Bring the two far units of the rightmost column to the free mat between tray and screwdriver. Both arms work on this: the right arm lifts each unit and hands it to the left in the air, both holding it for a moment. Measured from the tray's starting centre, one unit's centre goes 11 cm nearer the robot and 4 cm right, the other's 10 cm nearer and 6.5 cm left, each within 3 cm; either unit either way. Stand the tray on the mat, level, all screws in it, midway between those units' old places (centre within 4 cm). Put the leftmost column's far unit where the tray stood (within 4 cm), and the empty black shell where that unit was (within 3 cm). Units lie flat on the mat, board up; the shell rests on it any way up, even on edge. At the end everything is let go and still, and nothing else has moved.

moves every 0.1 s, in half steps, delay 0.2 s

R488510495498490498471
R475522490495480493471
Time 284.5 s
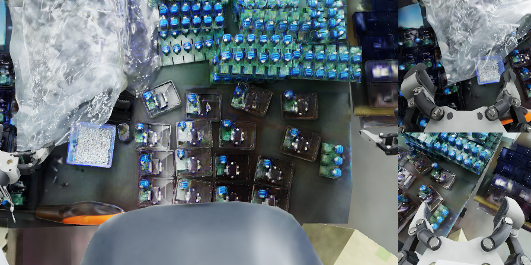C580 R603712297463560571589500546121e596695183 L407706287516557580598500480121e422694166

R465532483493472491480
R460538480491466491500e549462492
R458540478491466491500e557454493
R458544474489464489500
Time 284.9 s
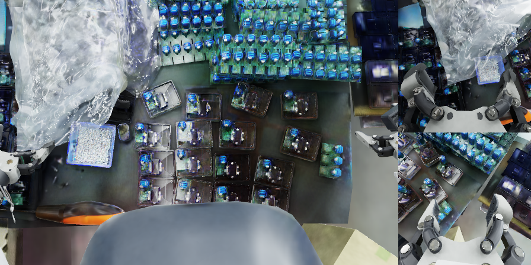C580 R597716295455563563581497559092e600693183 L407706287516557580598500480121e422694166

R458544476489464489500
R458540480491466489500
R458538480491466489500e570428520
R462542475489466489500e572422528
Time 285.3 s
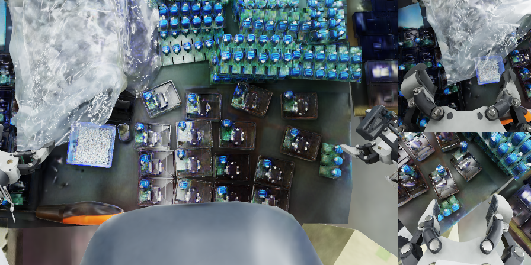C580 R589724291446570547563497577092e609685184 L407706287516557580598500480121e422694166

R478530480493478493500
R481524484495482493500
R479522488495482493500e528464529
R479520488495482493500e529460533
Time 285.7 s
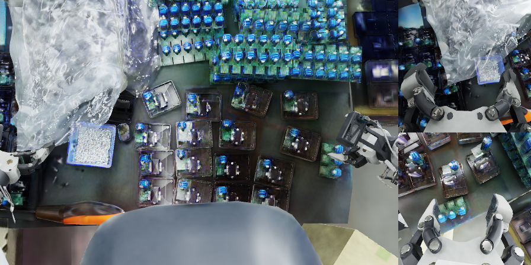C580 R582730288443575533547497588092e620674189 L407706287516557580598500480121e422694166

R485518491494486495500
R493512493496492498500
R494508497498492498500
R492508495498492498500e522456524
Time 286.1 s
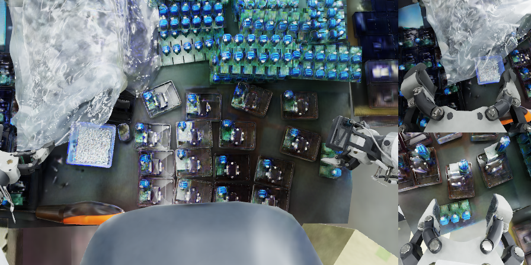C580 R578734286442578524537499593092e624668194 L407706287516557580598500480121e422694166

R490508495498492498500e528446529
R495514490496492496500
R493514491496492496500
R492508497498492496500e515460529
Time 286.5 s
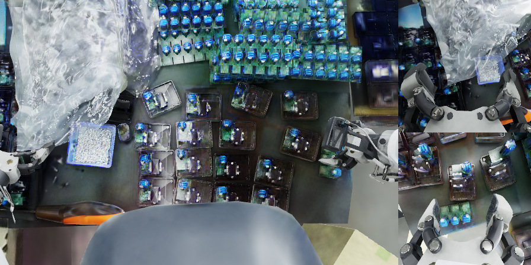C580 R576735285442579520532499595092e627662198 L407706287516557580598500480121e422694166

R496502502e517452530
R502506496
R503506494
hold
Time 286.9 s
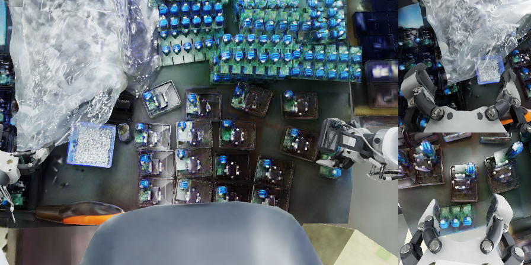C580 R575736285442580517528499596092e629656202 L407706287516557580598500480121e422694166

hold
hold
hold
R496518504
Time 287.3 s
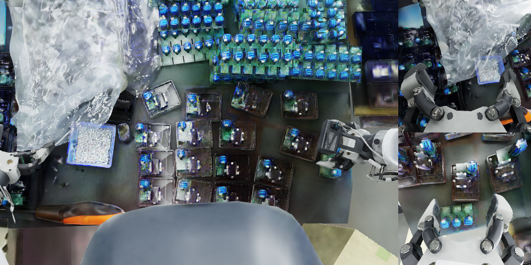C580 R575736284443580517528500596092e630656203 L407706287516557580598500480121e422694166

R490538505
R490544503
R491536505e496512518
R493530505e498502518
R500526502
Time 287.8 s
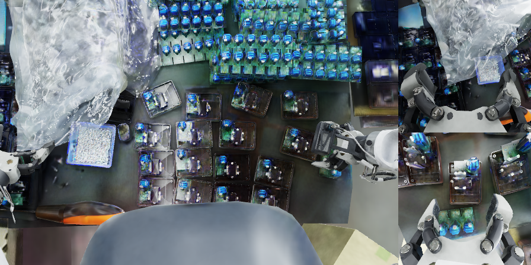C580 R574743284443580517528500596092e628659204 L407706287516557580598500480121e422694166

R498516502
R498512502
R498512500e501496510
R498514500e503492512
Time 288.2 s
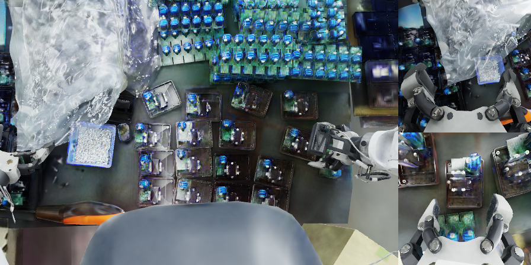C580 R573748285443580517528500596092e628661206 L407706287516557580598500480121e422694166

R502514500
R502512502
R498512500
R500510498
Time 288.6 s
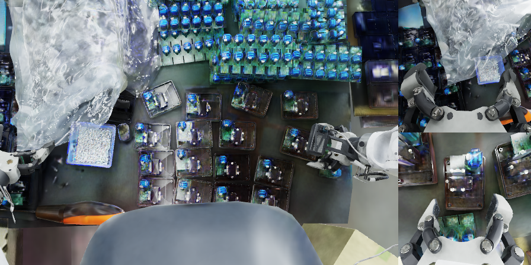C580 R573750285443580517528500596092e628661208 L407706287516557580598500480121e422694166

R504508496e501492506
R504506496e503490506
R507506495
R505506494
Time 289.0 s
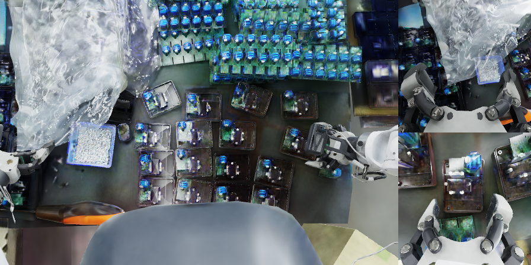C580 R572751286442579518528499596092e628661208 L407706287516557580598500480121e422694166

R505508494
R504506496
R504506496
R504506496
R504506496
R504506496
R504506496
R504506496
R502502498498500500460 L516500501500502500460
R500500500498500500460 L532500505500506500460
R502502502500500498460 L552498507500510500460
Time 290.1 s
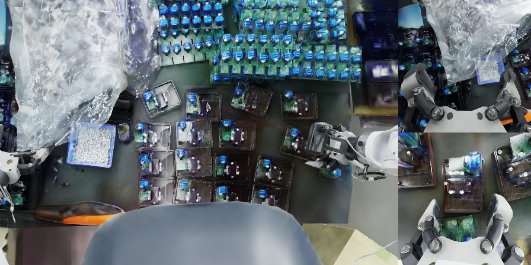C580 R572751285442579517528500596086e628661208 L408706287516558580598500480115e422694166

R502502500500500498460 L560498507498512500460
R502472500500500498460e513458511 L566496508498512500461
R502442500500500498460e521426514 L563496510500512500475
R488426505502502500490 L557496509500510500491
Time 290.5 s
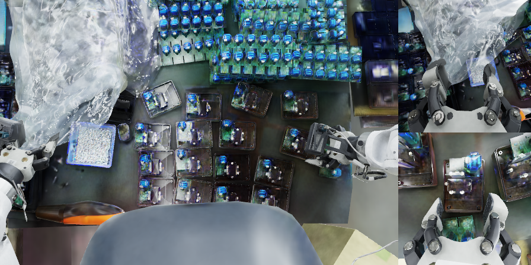C580 R572750285442580517528500596078e628659209 L417706288521558578596500473056e423695167

R474430504 L550498506500508500500
R470438499500502500490 L544496506500508500500
R457448504500506498490 L550496506500510500500
R441458507500510500490 L557496509500510500500
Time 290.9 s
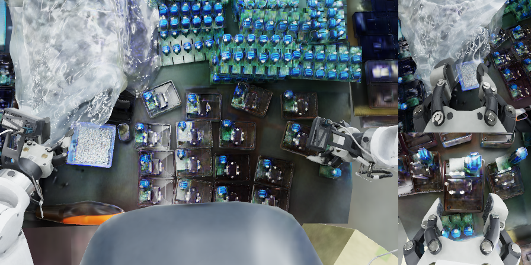C580 R570737286442580518530500595078e631647211 L428706289526559577594501467040e424696168

R453472504 L540498506500508500500
R453480506502504502490 L542498506500508500500
R443484509500510500490 L552498507498510500500
R421480511502510504490 L566496508498512500500
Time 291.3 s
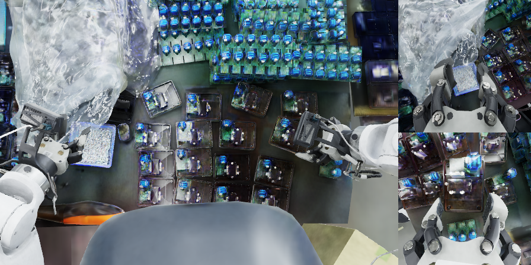C580 R561731287445580521535500594078e631646212 L436705290530559575592501462040e424697171

R421482513502510504490 L565494510500512500500
R421486511502512504490 L566494508500512498500
R421486509502512504490 L564496508500512500500
R421488509502510502490 L563498510500512500500
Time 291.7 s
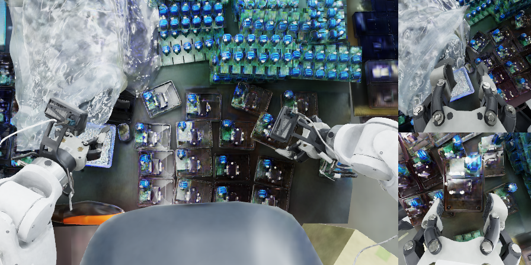C580 R549729289447581526543500590078e628659211 L448705292536560572589501455040e425699175

R421488509502510502490e454582518 L565496510498512500500e493506532
R421488509502510504490 L566496508498512500500e491506533
R421488509500510504490 L564498508500512500500
R421488509500508504490 L564500508500512500500
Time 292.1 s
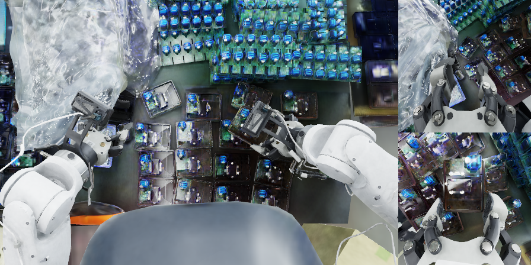C580 R535728291450581531551499586078e620674214 L460704294541560568586500448040e425700180

R421488509502508504490 L564498508498512500500
R423490507502510502490 L564496508498512500500
R429490506500510502490 L557496509500510500500e495504538
R449490504 L540498506500508500500e488500527
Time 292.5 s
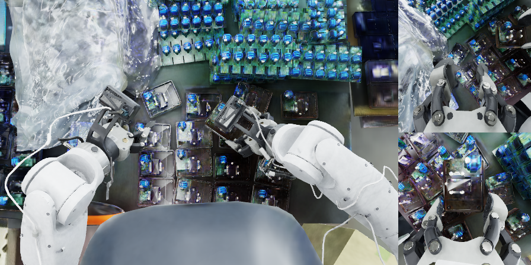C580 R521727293452580535558499581078e610686219 L472704295546561564581500441040e426702187

R461494505502504502490 L530500505500506502500
R465496507 L528500502500506500500
R464496503500504500490 L528498502
R472494503 L524498504500504500500e490498519
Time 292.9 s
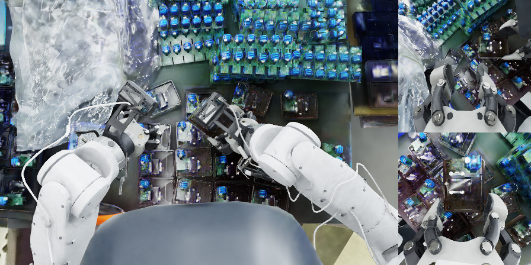C580 R512726294453580538562500578078e602692223 L480704296549561562578500437040e426702192

R478494502 L518498504e484498519
R484496503500502500490 L512500501
R486498503e498494518 L512500501500504500500
R484496501e502492520 L512500501
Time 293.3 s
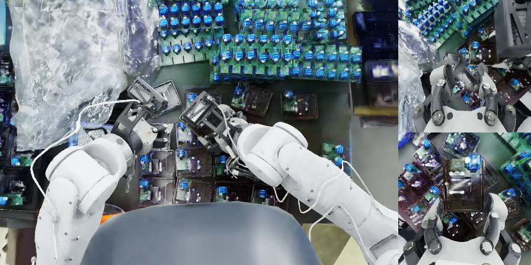C580 R507726294454580539564500577078e597694226 L484704297551561561577500436040e425702195

R486496503502500500490 L512500501
R486496503 L512500501e487496513
R484496503500502502490 L512500501498502500500e482496517
R490496501 L506500501
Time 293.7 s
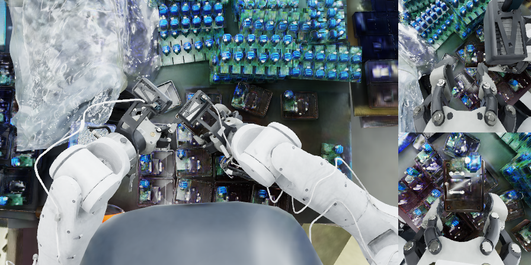C580 R504726295455580539565500576078e597693228 L486704297552561560576500435040e425702196

R496498500e507492511
Re509490511
hold
R498496502
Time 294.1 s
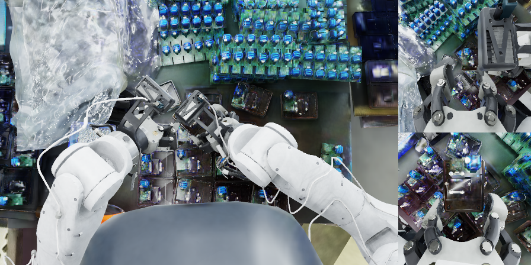C580 R503726295455580539566500575078e596694229 L487703297552562559575500434040e423702198

R498496502
hold
hold
hold
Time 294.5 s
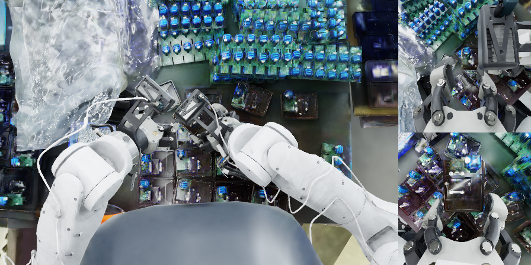C580 R503725295455580539566500575078e596693230 L487703297552562559575500434040e423702198

hold
L509512509
L518522520
L530530529
L531530531
L524524522
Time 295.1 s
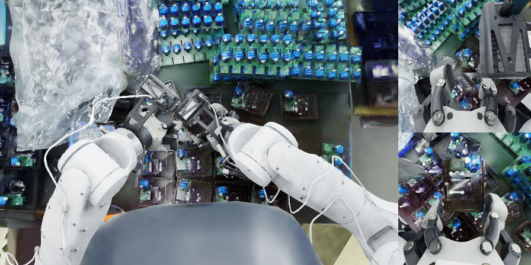C580 R503725295455580539566500575078e596693230 L489707300552562559575500434040e424702200

L518518518
L517516518
L517514518
L515512515
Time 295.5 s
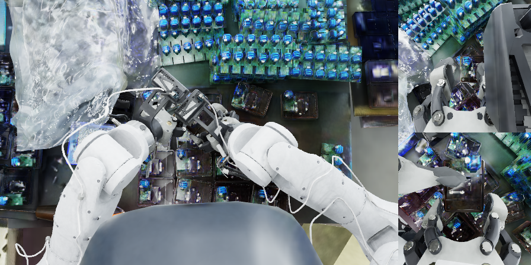C580 R503725295455580539566500575078e596693230 L494712304552562559575499434040e427702203

L511506509
L507504507
L507504509
L509506509
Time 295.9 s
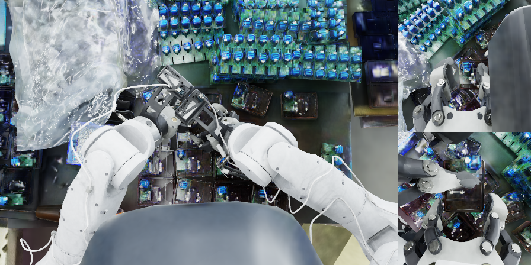C580 R503725295455580539566500575078e596693230 L496714306552562559575499434040e428702204

L509506509
L509506509
L507504507
L506500503
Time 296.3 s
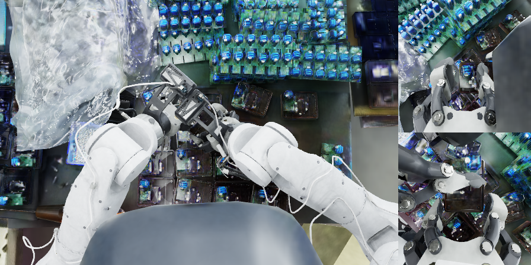C580 R503725295455580539566500575078e596693230 L497716308552562559575499434040e429702205

L504496502
L502496502
hold
hold
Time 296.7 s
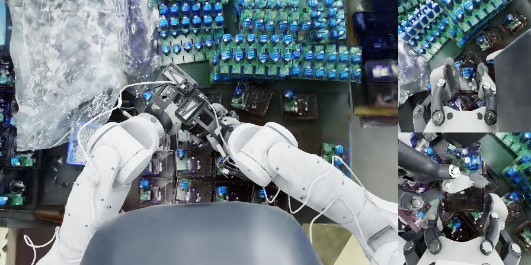C580 R503725295455580539566500575078e596693230 L498716308552562559575499434040e429702206

L502498500502500500461
L500500500502500500461
L502500498500502500474
L500500498500502500477
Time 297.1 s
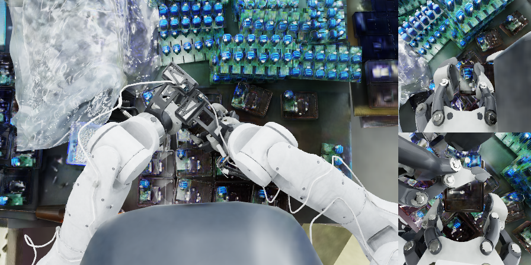C580 R503725295455580540566500575078e596693230 L498716309552562559575500434026e430702206

L500500498500500500477
L500500500500500500477
hold
hold
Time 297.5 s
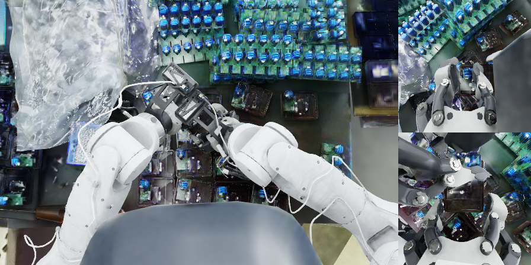C580 R503725295455580539566500575078e596693230 L498716309552562559575500434024e429702206

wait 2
R500500500500500500534
R500502500500500500534
R500502500500500500529
R500500500500500500510
hold
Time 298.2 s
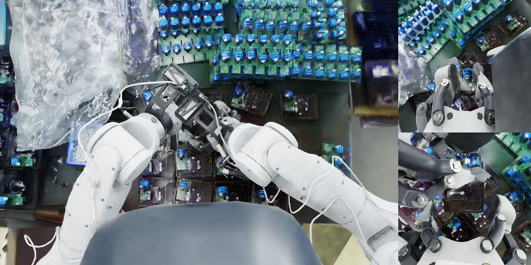C580 R503725295455580540566500575104e596693230 L498716308552562559575500434024e429702206

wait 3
R509498491
R518494483
R530494479 L481502490500496500490
R538492477500504500500 L464504481500490500490
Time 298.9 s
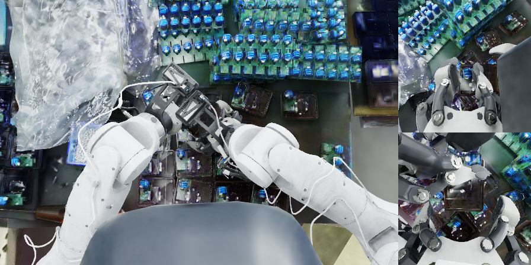C580 R504725294455580540566500575110e598692229 L498716308552562559575500434024e429702205

R546494480500508500500 L444508471500486500490
R550498484502508500500e549470472 L439508466502484498490
R553502491502512500500e547470472 L433510464502484498490
R555504495500514500500 L433510462500484498490
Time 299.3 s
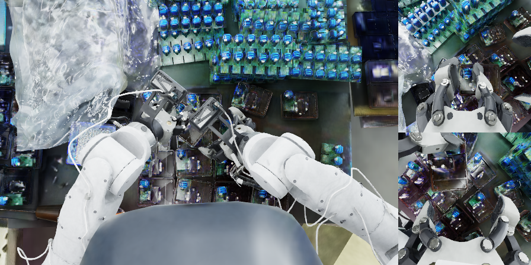C580 R511723290456579541568500573110e604689224 L490717305548561563579500439024e426702198

R550506498500516500500 L431508464500482500490
R552508505502518500500 L433508464500482500490
R552510507502520500500 L435508464500484500490
R551512509502520500500 L433510464500484500490
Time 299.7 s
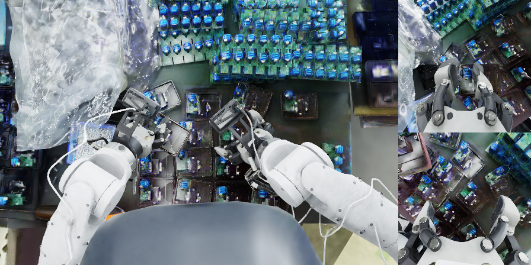C580 R521724290460579547575499566110e612684219 L477718298541560568586500449024e421700185

R549514512502520500500 L431510464500484500490
R549516514502520500500 L431510462500482500490
R549516514502522500500 L433510462500482500490
R549516514500522500500 L433510462500484500490
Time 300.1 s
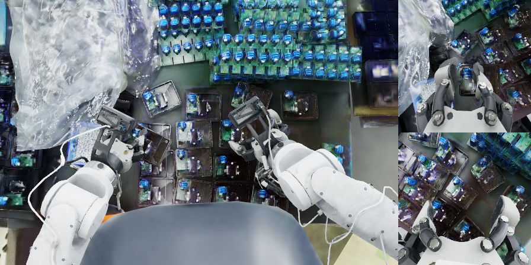C580 R531726293466577554584498555110e616680214 L464720291533560573591500459024e417695172

R549516514500522502500 L431510464500484500490
R549514516502522502500e502500474 L431510466500482500490e507466440
R549516516502522500500e500504476 L431512466498482500490e511466445
R549516516502522500500 L433510466498484500490
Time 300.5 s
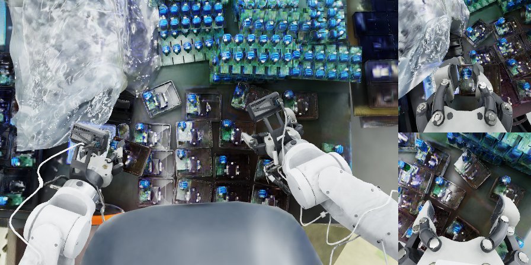C580 R540728296474576560591499541110e618679210 L451722284524559577595500469024e415688160

R549514516502522500500 L431510468498484500490
R549514516502522500500 L431510468498484500490
R549516516502522500500 L431510468498482500490
R547516516502522502500 L430512470498482500490
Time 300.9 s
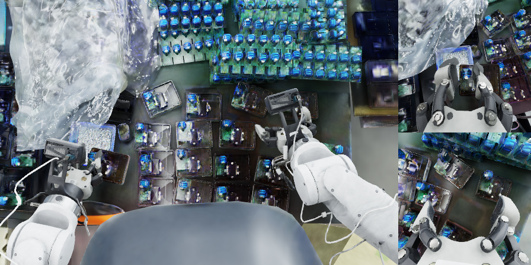C580 R550730300483574565596498527110e618679206 L437724278516560578598500480024e417682150

R547516516502522502500 L430512470498484500490
R545514514502520502500 L434512472498486500490
R529510509500512500500e485518483 L456508480498490500490
R522508506500510500500e483520482 L463506485500490500490
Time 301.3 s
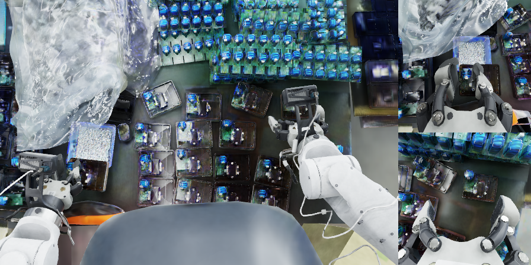C580 R559733304492573568599499512110e617680204 L424726273507561579600500491024e418677144

R518506504500510502500 L465506487500490500490
R520506504500508500500 L467508485498492500490
R516504505500506500500 L473504488498494500490
R510504503 L481502492
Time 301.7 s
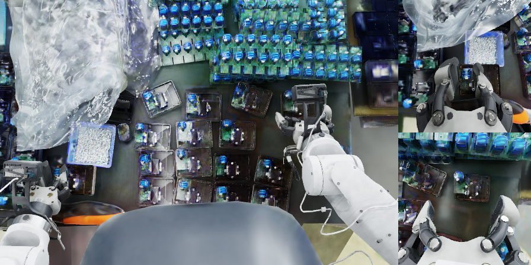C580 R563734305497572569600499506110e615683201 L417727270502561579600500497024e420674142

R510504503500506500500e487514489 L484502495500496500490
R510504503e483518486 L484502495
R508506501500504502500 L485502493500496500490
R508504501 L486502495
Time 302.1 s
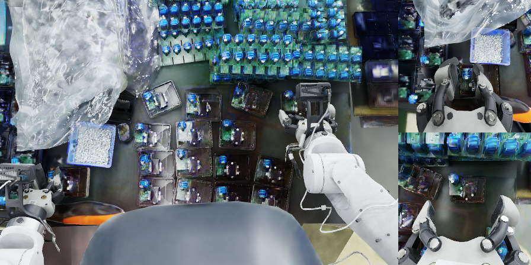C580 R565735306499572569600499502110e614684200 L413728268500561579600500500024e420673141

R508504503500504500500 L488502495500496500490
R508504503 L486502495
R506502503 L488502495500496498490
Re491510493 L494502497
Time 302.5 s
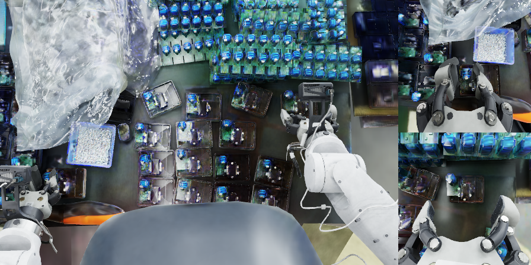C580 R567735306500572569600499500110e613685199 L411728267499562579600500501024e420673140

Re491510493
hold
hold
hold
